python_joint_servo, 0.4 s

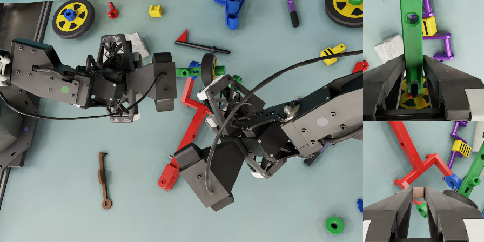R joints 24 -11 36 -44 45 4, -48 -95 171, 29 59 -76, 61 49 62, 10. L joints -6 11 15 34 71 -20, 76 81 127, 56 1 -83, -83 0 -56, 16. Camera -244 -205 707, 34 29 -89, 10 -96 -27
right.servo_j([0.411, -0.190, 0.635, -0.762, 0.779, 0.074])
right.gripper.move(0.010)
left.servo_j([-0.098, 0.200, 0.259, 0.599, 1.231, -0.351])
left.gripper.move(0.016)

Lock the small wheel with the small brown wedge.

right.servo_j([0.315, -0.155, 0.522, -0.798, 0.782, 0.322])
right.gripper.move(0.000)
left.gripper.move(0.000)
